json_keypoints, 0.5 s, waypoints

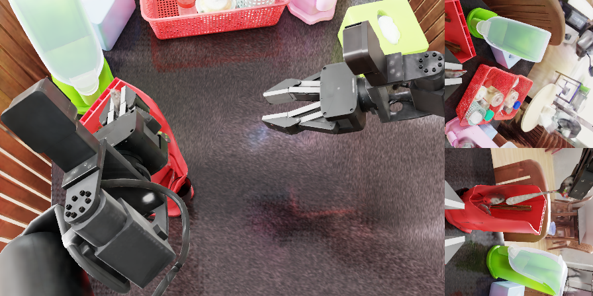R 435 -148 266, 47 76 -46, 85 -53 0, 31. L 483 42 366, 83 -29 -48, -7 -90 42, 10. Camera 179 69 888, 35 -18 -92, -46 -89 0
{"right": {"points": [378.5, -238.6, 321.0, 413.3, -134.4, 266.4, 456.7, -161.6, 266.2]}, "left": {"points": [383.3, 77.3, 423.6, 481.8, 29.0, 372.6, 483.9, 56.0, 360.0]}}

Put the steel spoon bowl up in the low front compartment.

{"right": {"points": [378.8, -239.0, 321.6, 413.1, -134.7, 266.5, 457.6, -162.4, 266.6]}, "left": {"points": [364.3, 48.5, 406.2, 465.2, 9.0, 353.7, 469.3, 28.4, 350.8]}}
